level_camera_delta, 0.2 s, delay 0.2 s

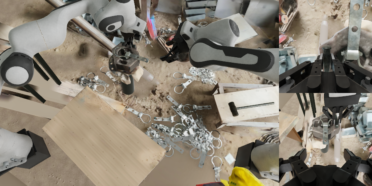R 112 773 578, -65 72 24, 35 0 94, 85. L -59 874 704, 4 99 10, -36 10 -93, 16. Camera 1311, -1 91 42, 100 1 0

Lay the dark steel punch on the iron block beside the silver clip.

R500500500500500500499 L500500500500500500514
